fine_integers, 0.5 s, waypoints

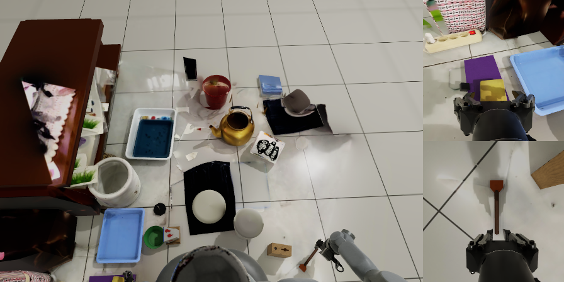R 194 -576 45, 0 0 -100, 73 68 0, 24. L 69 454 95, 13 60 -79, 98 -22 -1, 92. Camera 66 -1 1542, 48 -2 -88, -4 -100 0
19363,-57588,4537,12555,28798,55,2440,6895,45358,9450,-20590,-16459,-7011,9155

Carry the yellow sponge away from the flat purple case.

19355,-57598,4527,12540,28802,47,2424,7107,46461,8051,-20207,-16788,-7000,9177
